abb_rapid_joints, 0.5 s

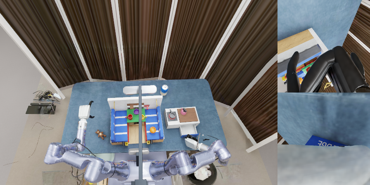R joints 16 -73 -15 -51 -128 76 -61, 252 -443 45, 54 -39 -74, 7 90 -43, 12, tips -15 98 113, -32 110 142, -31 77 88, -46 80 76, -61 81 63. L joints -23 -67 -11 -97 67 75 14, 446 352 225, 45 -56 -70, 85 2 52, 106, tips 27 66 137, 39 160 139, 32 81 73, 48 82 65, 64 82 55. Camera -92 9 1389, 51 -2 -86, -3 -100 0
T_ROB_R: MoveAbsJ [16.1,-73.1,-14.7,-50.9,-127.9,75.9,-61.4], vmax, fine, tool0;
T_ROB_R: g_MoveTo 11.5;
T_ROB_R: Set_thumb [-15.1,97.6,113.3];
T_ROB_R: Set_index [-31.9,109.9,141.9];
T_ROB_R: Set_middle [-30.9,77.4,88.1];
T_ROB_R: Set_ring [-46.2,79.6,75.6];
T_ROB_R: Set_little [-61.1,81.2,63.4];
T_ROB_L: MoveAbsJ [-23.3,-67.0,-11.4,-96.6,66.9,75.5,13.9], vmax, fine, tool0;
T_ROB_L: g_MoveTo 106.0;
T_ROB_L: Set_thumb [27.4,65.9,137.5];
T_ROB_L: Set_index [39.3,160.5,138.7];
T_ROB_L: Set_middle [31.8,81.4,73.3];
T_ROB_L: Set_ring [48.4,82.0,65.2];
T_ROB_L: Set_little [64.3,82.1,55.4];

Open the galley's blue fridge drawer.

T_ROB_R: MoveAbsJ [14.6,-72.7,-15.0,-51.7,-128.3,76.9,-62.9], vmax, fine, tool0;
T_ROB_R: g_MoveTo 0.0;
T_ROB_R: Set_index [-31.9,110.0,141.9];
T_ROB_R: Set_middle [-30.8,77.5,88.0];
